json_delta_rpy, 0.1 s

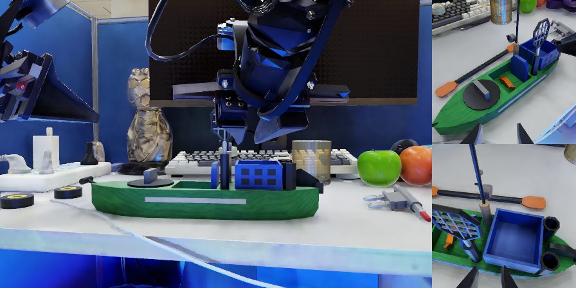R 344 -54 103, 82 10 -57, 11 -99 -1, 18. L 317 127 128, 64 -68 -34, -73 -69 1, 26. Camera -33 -16 111, 100 0 -4, 0 -100 0

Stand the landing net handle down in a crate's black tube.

{"right": {"position": {"x": -1.1, "y": 4.3, "z": 0.1}, "rotation": {"roll": 0.1, "pitch": 0.2, "yaw": -0.8}, "grip": 0.25}}
